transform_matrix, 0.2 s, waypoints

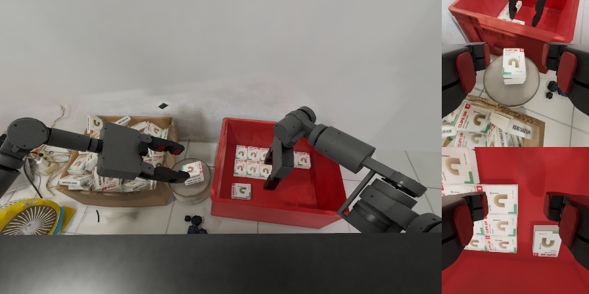R 596 -218 66, 9 5 -99, -99 14 -8, 106. L 549 159 261, 18 -72 -67, -98 -21 -4, 106. Base. Camera 138 1 968, 57 0 -82, 0 -100 -1
right matrix: -0.133 -0.987 0.088 0.596 -0.989 0.137 0.050 -0.218 -0.062 -0.081 -0.995 0.066; gripper: 0.106
left matrix: 0.110 -0.977 0.182 0.549 -0.665 -0.208 -0.717 0.159 0.739 -0.042 -0.673 0.261; gripper: 0.106
base: 0.000 0.000 0.000

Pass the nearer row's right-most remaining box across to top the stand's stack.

right matrix: -0.137 -0.987 0.087 0.596 -0.989 0.141 0.047 -0.218 -0.058 -0.079 -0.995 0.056
left matrix: 0.106 -0.977 0.185 0.549 -0.660 -0.208 -0.722 0.159 0.743 -0.045 -0.667 0.262; gripper: 0.105
